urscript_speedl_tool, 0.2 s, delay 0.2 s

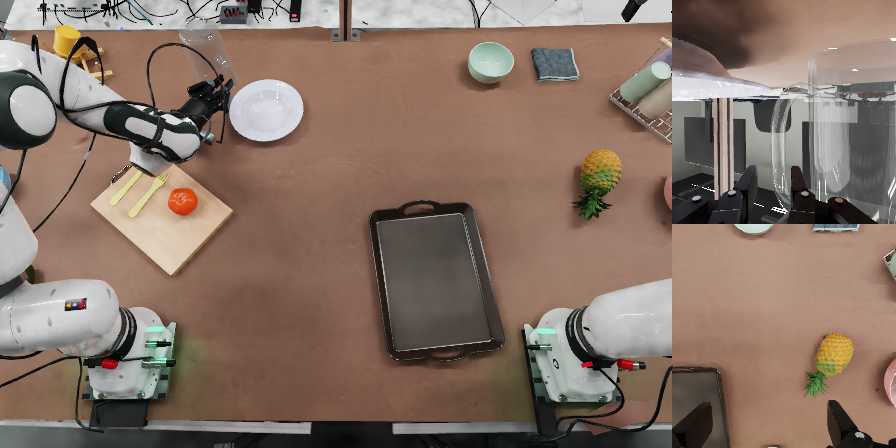R 561 549 607, -1 99 -10, 100 2 8, 89. L -334 917 790, 47 12 88, -88 -1 47, 30. Camera 1026, -1 93 36, 100 2 0

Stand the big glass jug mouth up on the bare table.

speedl(in_tool([0.000, 0.000, 0.000, 0.00, 0.00, 0.00]), a=5) # right
rq_move(1) # right
speedl(in_tool([-0.001, -0.005, 0.038, 0.00, 0.00, 0.00]), a=5) # left
rq_move(170) # left
